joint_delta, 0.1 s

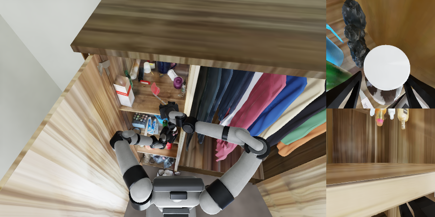R joints -102 47 -83 -124 -63 -4 -46, 461 41 12, 85 27 -45, -30 95 0, 44. L joints -76 23 -116 -89 89 -19 17, 437 -18 -315, 59 -55 -59, -69 -73 0, 65. Camera -107 44 860, 54 1 -84, -1 -100 -2

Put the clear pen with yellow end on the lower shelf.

R501502498492491498515499 L500500500500500500500501
